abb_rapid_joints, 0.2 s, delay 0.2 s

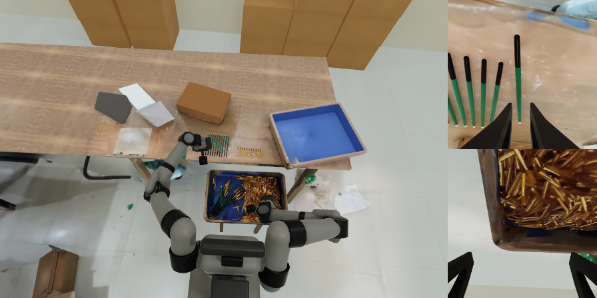R joints -46 60 -93 -132 -41 73 -65, 266 -218 -72, 3 -31 -95, 100 7 1, 89. L joints -47 30 -35 -78 -69 -53 -65, 581 166 32, 34 8 -94, -17 98 2, 17. Camera -97 32 1214, 49 1 -87, 5 -100 2
T_ROB_R: MoveAbsJ [-46.1,60.5,-93.1,-131.9,-41.1,72.8,-64.7], vmax, fine, tool0;
T_ROB_R: g_MoveTo 89.4;
T_ROB_L: MoveAbsJ [-47.2,30.0,-34.8,-77.8,-68.8,-52.9,-65.0], vmax, fine, tool0;
T_ROB_L: g_MoveTo 16.6;

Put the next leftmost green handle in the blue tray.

T_ROB_R: g_MoveTo 90.0;
T_ROB_L: MoveAbsJ [-47.8,26.5,-33.1,-72.9,-73.1,-54.5,-62.1], vmax, fine, tool0;
T_ROB_L: g_MoveTo 18.0;
